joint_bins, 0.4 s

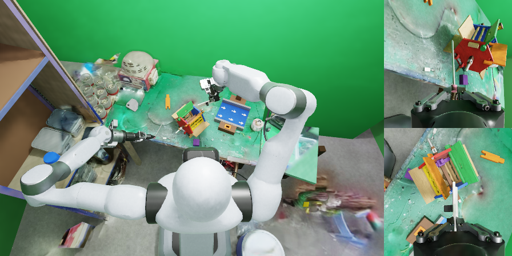R joints 76 77 -119 85 64 -11 -52, 566 -94 278, 21 11 -97, 93 30 23, 4. L joints -38 -8 98 -98 -123 42 22, 421 232 135, 24 -79 -57, -4 -59 81, 11. Camera -128 30 1247, 48 -2 -88, -2 -100 1

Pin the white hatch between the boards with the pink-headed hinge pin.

96 132 154 88 109 171 83 0 137 95 141 152 164 114 212 0
